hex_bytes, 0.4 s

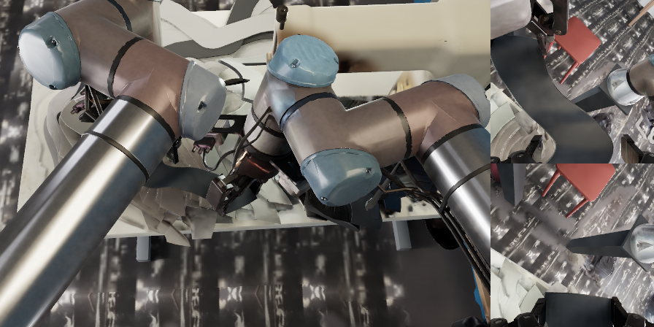R -16 747 232, -28 93 -25, -72 -38 -58, 70. L -155 722 270, -3 87 -49, -70 -37 -61, 85. Camera 1011, 0 93 37, 100 0 0

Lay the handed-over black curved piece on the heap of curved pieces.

8008008008008008006018018008068008008002BC
